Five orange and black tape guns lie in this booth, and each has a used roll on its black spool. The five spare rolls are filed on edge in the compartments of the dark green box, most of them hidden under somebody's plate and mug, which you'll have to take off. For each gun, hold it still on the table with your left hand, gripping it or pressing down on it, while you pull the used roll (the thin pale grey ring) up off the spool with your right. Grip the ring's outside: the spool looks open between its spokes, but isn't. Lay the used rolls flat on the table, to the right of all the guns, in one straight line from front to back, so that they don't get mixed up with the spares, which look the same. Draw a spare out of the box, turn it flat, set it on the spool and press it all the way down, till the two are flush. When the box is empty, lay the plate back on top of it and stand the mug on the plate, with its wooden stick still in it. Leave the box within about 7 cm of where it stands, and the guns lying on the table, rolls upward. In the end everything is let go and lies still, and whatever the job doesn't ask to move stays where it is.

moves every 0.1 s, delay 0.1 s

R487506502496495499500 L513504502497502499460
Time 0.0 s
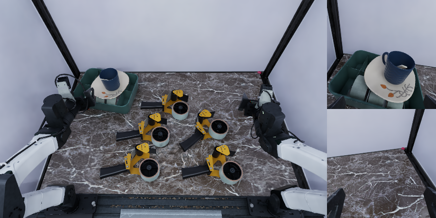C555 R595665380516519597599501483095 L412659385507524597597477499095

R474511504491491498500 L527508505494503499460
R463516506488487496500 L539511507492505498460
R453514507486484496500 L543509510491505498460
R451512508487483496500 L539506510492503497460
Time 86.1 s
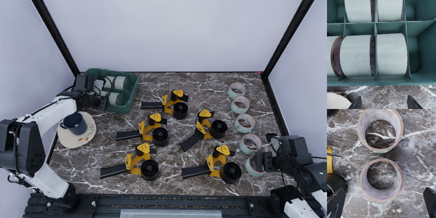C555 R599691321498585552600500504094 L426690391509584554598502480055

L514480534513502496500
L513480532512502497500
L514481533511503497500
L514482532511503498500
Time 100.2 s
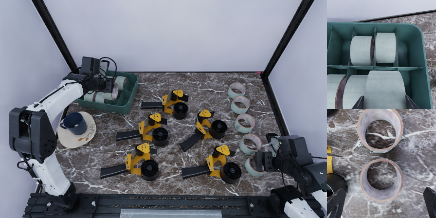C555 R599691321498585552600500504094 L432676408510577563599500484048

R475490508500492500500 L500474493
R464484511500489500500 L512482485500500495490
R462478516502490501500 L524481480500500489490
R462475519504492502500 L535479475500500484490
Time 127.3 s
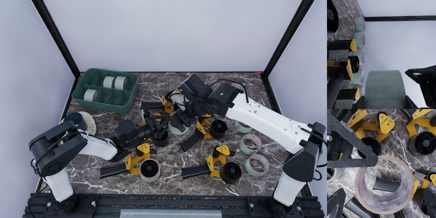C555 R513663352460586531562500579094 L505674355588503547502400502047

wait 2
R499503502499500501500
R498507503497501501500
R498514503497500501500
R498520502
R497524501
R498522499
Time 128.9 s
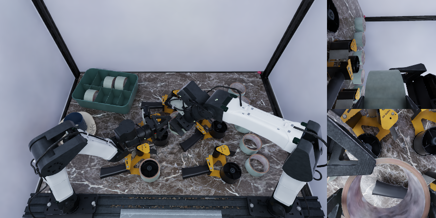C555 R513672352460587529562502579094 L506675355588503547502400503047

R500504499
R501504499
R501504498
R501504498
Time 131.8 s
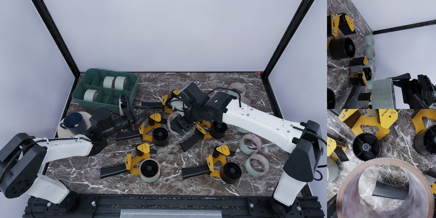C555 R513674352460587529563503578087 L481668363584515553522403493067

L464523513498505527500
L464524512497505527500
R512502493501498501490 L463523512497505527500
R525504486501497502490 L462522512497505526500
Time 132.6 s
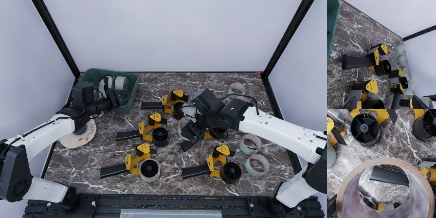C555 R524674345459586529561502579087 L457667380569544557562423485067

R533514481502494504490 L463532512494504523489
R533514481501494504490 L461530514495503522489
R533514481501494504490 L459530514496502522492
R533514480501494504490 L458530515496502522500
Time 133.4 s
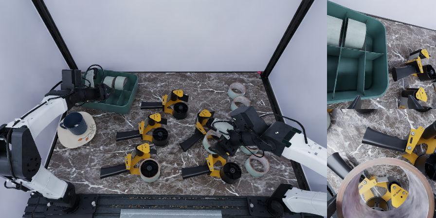C555 R549677332451581531556502583087 L435674394548564560586453481056

R531519470498493501490 L458530516497501519500
R531521466497493500490 L458529517497501519500
R530523460496493500490 L458529517497501519500
R529524458495493499490 L459529517497501519500
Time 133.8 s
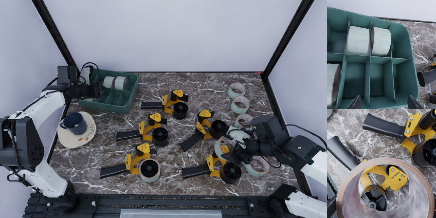C555 R559677324447578534554500584087 L423678402536569562593470480056

R519522468493494498490 L471525509496501514500
R515527471492494498490 L472525508496501513500
R511531474492495498490 L474523507496500511500
R512535474492495498490 L473522509496500511500
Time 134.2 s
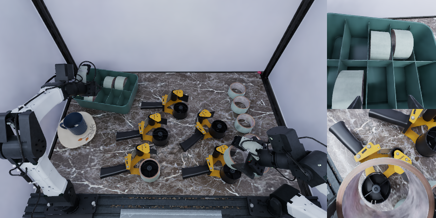C555 R566678316445576534551498586087 L414681407526572564596484479056

R508527479493496498490 L479522504495499508500
R503524487493496499490 L482520503495500507500
R500527492493497498490 L485518502495500506500
R499530493492497499490 L484518503496500506500
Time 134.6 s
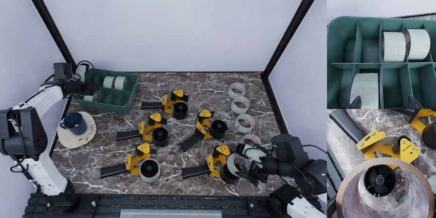C555 R569683312444576533550498587087 L409683411520573565597492479056

R498527495494498499490 L485520501495499505500
R497521497496498500490 L486520500495499504500
R496519499497498501490 L487519501495499504500
R497518500497499501490 L487517502496499504500
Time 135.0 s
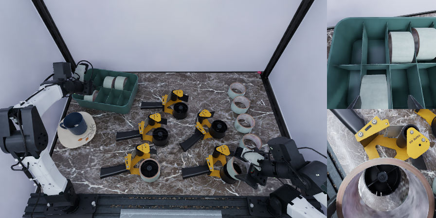C555 R570688310446578530549500587087 L406684412516574565598497479056

R497519499497499501490 L487516503496499503500
R496515499497498501490 L489516501496499502500
R496513499497498501490 L492515500496499501500
R496510500497498501490 L494514498496499501500
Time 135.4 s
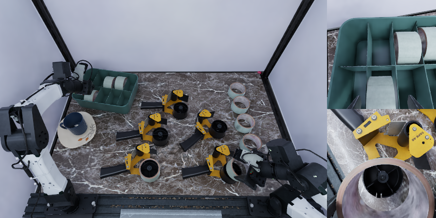C555 R570691310446578530549500587087 L404685414514574565598500479056

R496510499497498501490 L495514498496500500500
R496511499496498501490 L496514498496500500500
R496511498496498501490 L496514497496499500500
R497510498496499500490 L497513497496499500500
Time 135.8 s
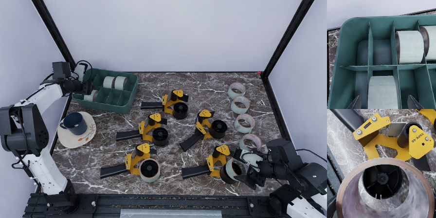C555 R570691310445578530549501587087 L403686414513575565598501479056

R497506499 L498509497497500500500
R498502500 L499505497
L499503497
L500502497
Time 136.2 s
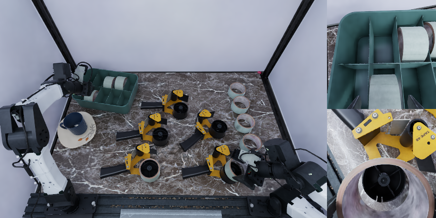C555 R569693310445579528548503588087 L402688414513576564598501479056

L501502498
L501501498
hold
hold
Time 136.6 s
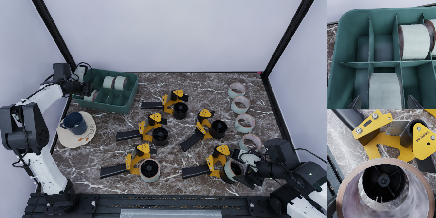C555 R569693310445578528548503588087 L402688413513577563598500479056

hold
hold
R500504499 L500500500
R500508499 L500501499
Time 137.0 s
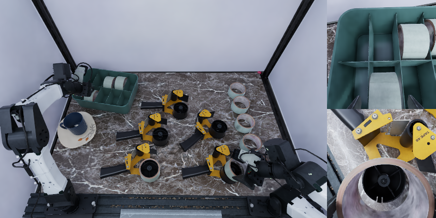C555 R569693310445579528548503587087 L402689413513577562598500479056

R500511499 L500503499
R500511501 L500504499
R498508503 L500506499
R497509503 L500507499
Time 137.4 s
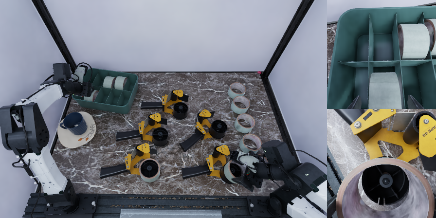C555 R569696310445579527548504587087 L402689413513577562598500479056

R496509503 L500511499
R495509503 L500514499
R497511502498501496490 L499516500
R498512501497501495490 L499518501
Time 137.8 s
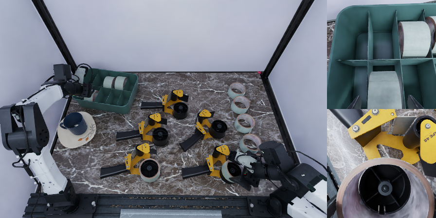C555 R567698311444578528548503588087 L402690412513577562598500479056

R499513501497501494490 L499517502
R499513501497501494490 L500516502
R500513501498501494490 L500512502
R500513501498501495490 L500508501
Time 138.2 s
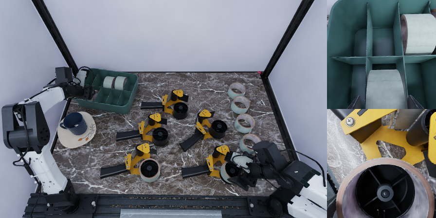C555 R567702311449583525548503588087 L402695412513578561598500479056

R501513501499501497490 L500505501
R501513502 L500504501
R501512501 L500504501
R501511501 L501504500
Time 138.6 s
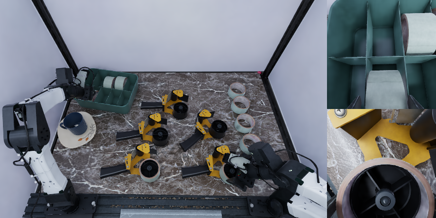C555 R567706311452584523548504588087 L402695412513577562598500479056

R501508501 L501504500
R500508501 L501502500501499499475
R501509501 L500500501501499499475
R501509501 L500500501500499499484
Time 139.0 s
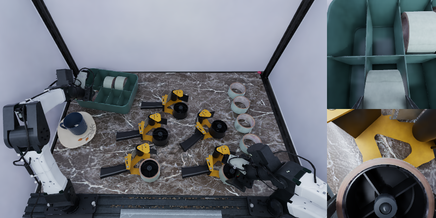C555 R566708311451584523548503588087 L402696412513577563598501479047

R501508500 L501500500500500499485
R501508500 L500500500500500499485
R501508500
R501508500
R501508500
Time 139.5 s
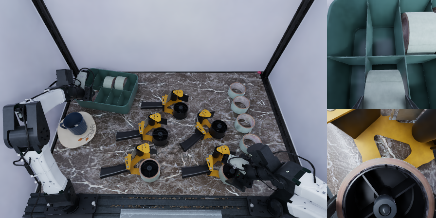C555 R566709311451584524548503588087 L402696412513577563598500479047

R501508500
R501508500
R501508500
R501505500500500499514 L501485500
R501502500500500499508 L501470500
R501500500500500499508 L501462500
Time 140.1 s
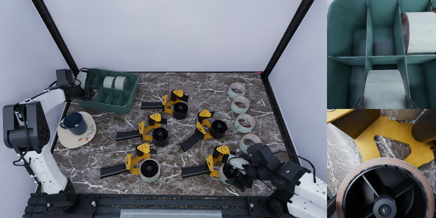C555 R566709311451584523548504587090 L402696412513577562598500479047

R501497501 L501448501
R501495501 L501440500
R501495501 L501440497
R501495501 L501435496
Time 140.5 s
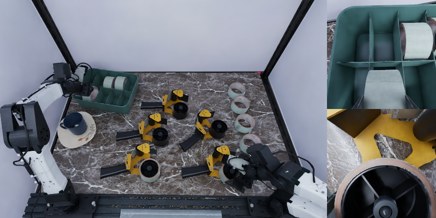C555 R566709311452584523548504587094 L402688414514578561598499479047

R501495501 L502433494
R501495501 L502438493
R501495501 L502452491
R501495502 L502468489
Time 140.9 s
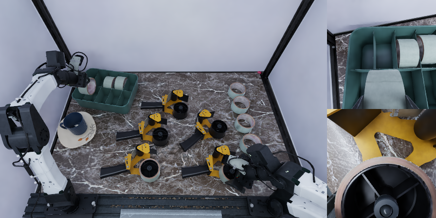C555 R567709310452585522548504587094 L402674416514577563598500479047

R500496502 L515477482498499495490
R501498502 L528476478498499490490
R501500501 L540473474499500485490
L549472470499500482490
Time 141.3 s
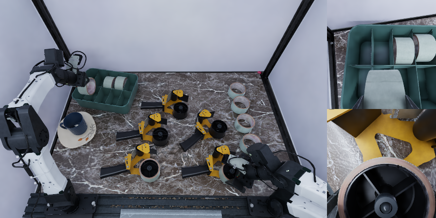C555 R567708310452585522548504587094 L403673413516578560598494481047

L554476469499501480490
L554480470498501479490
L552485471498500479490
L551484475499500479490
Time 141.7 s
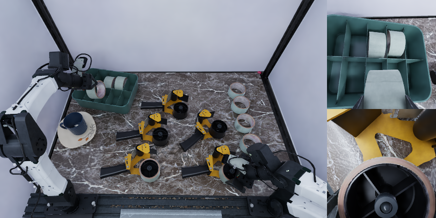C555 R567708310452585522548504587094 L416671404530577556595476482047

R501485501 L546483479501500481490
R501470502 L541480483503500483490
R501457502 L536480486503500485490
R502466500 L528479490504500489490
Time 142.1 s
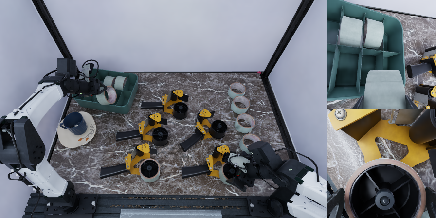C555 R566703312451584524548503588094 L428673397542574553590460485047

R501472498498500498500 L531480488504500488490
R499474498496500496500 L535482485503501486490
R496473500497501497500 L534482484503501487490
R487476508497502497500 L539481483503501484490
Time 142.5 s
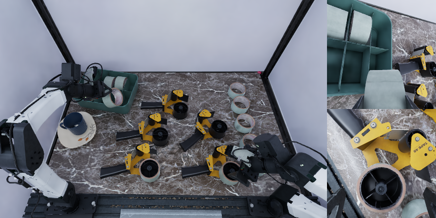C555 R565690314451583526548501588094 L435673393548571552586450487047

R480484510497503498500 L542481483503501482490
R474485516496504498500 L547482479502500480490
R469482520498506499500 L550481479502501479490
R467477525500507501500 L550480479503500478490
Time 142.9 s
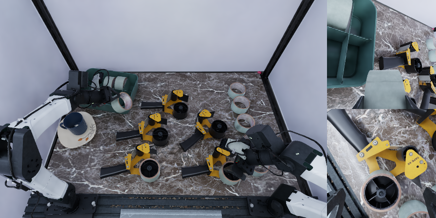C555 R560684317454586523548502587094 L446675387558565549578438490047

R465475526502507502500 L549479480503500478490
R465474526502507502500 L548479481503499478490
R464475526502507502500 L549477482503499477490
R464476525501507501500 L548476482503499477490
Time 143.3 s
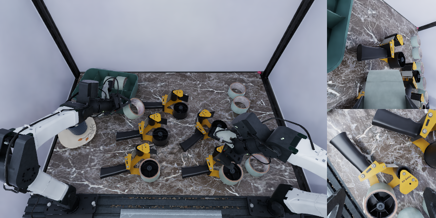C555 R550677324456586525552502586094 L459677379568556547566425494047

R466477525501507501500 L548475482503499476490
R466478523501506501500 L547474483504498476490
R468480521500506500500 L546474484504498476490
R469481519499506499500 L545475485504497476490
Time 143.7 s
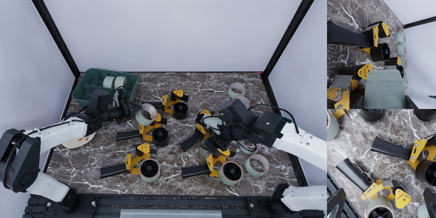C555 R538669333456585529555501583094 L473679371578545544551414497047

R470482519499506499500 L544477487503496476490
R470483519499506498500 L544481487502495477490
R470486519499506498500 L543483486501495477490
R480493511498504498500 L529479494503494482490
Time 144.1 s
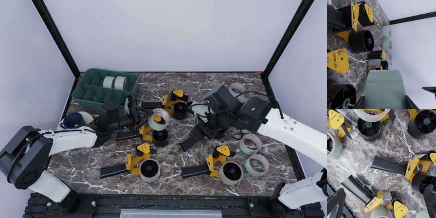C555 R528662341457585531559500581094 L487679363585531542534406500047

R481499510498504498500 L526477496504494482490
R484502509498503498500 L523476497504494482490
R479500511498503498500 L524479495504495483490
R484502507 L519483494503496487490
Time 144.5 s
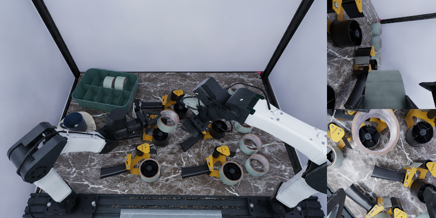C555 R522659347458585532561500580094 L495678360588520544521402503047

R487504504 L515481496503496488490
R490506502 L512479498504495489490
R488505504 L513482497503496489490
R488505504 L513485496503497491490
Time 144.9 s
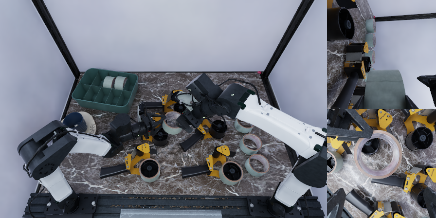C555 R518660350459586531561500579094 L500678358589514544513401504047

R489506503 L511485497503497491490
R490504502 L510484498503497492490
R490504502 L510484497503497492490
R489504503 L511484496503497492490
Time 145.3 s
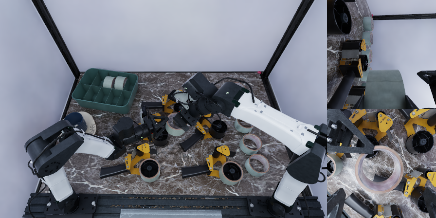C555 R515661352459586531561500579094 L503678356589510544509401505047

R491504501 L509484498504497493490
R494504499 L506483500504497494490
R496503497 L503482502504497494490
R497502497 L503482502504497495490
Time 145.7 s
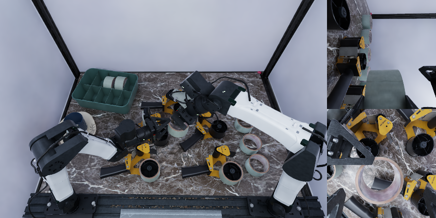C555 R514661353459586531561500579094 L505679355589508544507400506047

R497502497 L503483502504497495490
R496502497 L503484502504497496490
R497502497 L503485501504498496490
R497502498 L502488501503499497490
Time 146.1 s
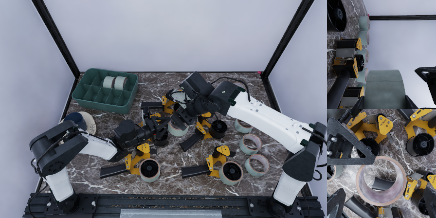C555 R513661352460586531561500579094 L505677355589506546504400505047

L502490501502499498490
L501492502
L501494501
L501496500
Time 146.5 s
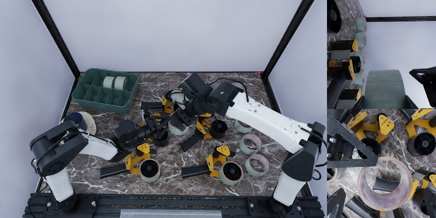C555 R513662352460586531562500578094 L505675356588504547503400503047

L500498499
L500498499
hold
hold
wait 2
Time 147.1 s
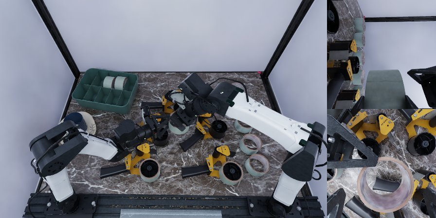C555 R513662352460586531562500578094 L505674356588503547502400502047

hold
L500503500
L500503500
L500502500
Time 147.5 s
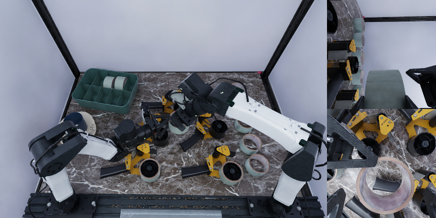C555 R513662352460586531562500578094 L505674356588503547502400502047

hold
hold
hold
hold
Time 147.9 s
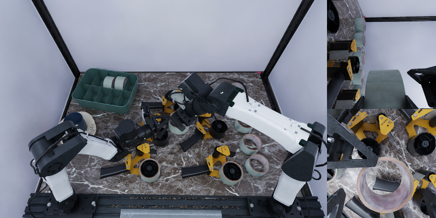C555 R513662352460586531562500578094 L505674356588503547502400503047

hold
R502504503499501502500
R503508505498501503500
R503508505498501503500
R503507505498501502500
R502511504
R502516504
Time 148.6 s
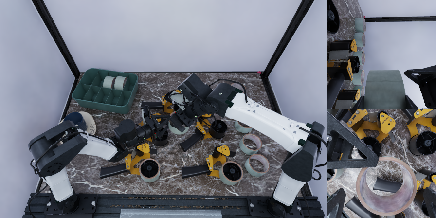C555 R513663352460587530562501579094 L505674356588503547502400503047

R502521504
R502514504500501503500
R501508505501501504500
R501506504501501504500 L500496500
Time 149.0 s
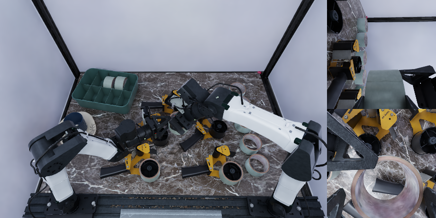C555 R513669352461587529562501578094 L505676356588506548504400504047

R502507503501501504500 L501494499502501498490
R503508502500501503500 L501493499503501497490
R503509503500501503500 L501492499503501497490
R504512503 L501491499503501497490
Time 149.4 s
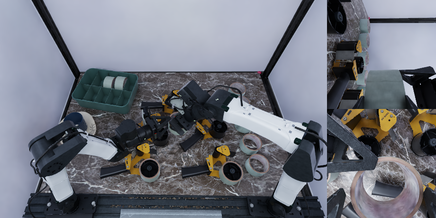C555 R513671352460586530562501578094 L505677356587507548505400505047

R504512502 L501491499503501497490
R504512501 L501491498503502497490
R504512501 L501491498503502497490
R505512501 L502492498503502497490
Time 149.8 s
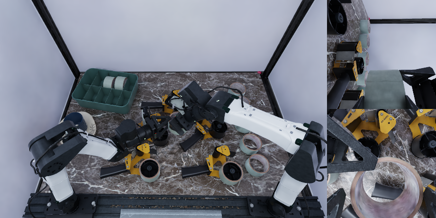C555 R512671353458585532562501578094 L505677356587507549505400505047

R505512501 L502492497503502497490
R505511499 L502491497503502497490
R504509498497500499500 L502489497503502497490
R504507498 L502488497503502496490
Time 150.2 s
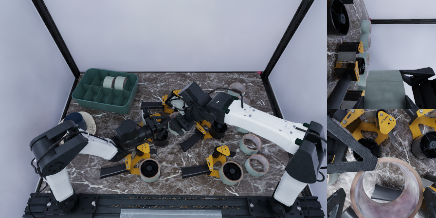C555 R512672353457584532562502578094 L505678357587508549506400506047

R504507498497500498500 L502488497503502496490
R504507498497500498474 L502488497503502496490
R504507498497500498474 L502488497503502497490
R502507496497500499482 L502489498503501497490
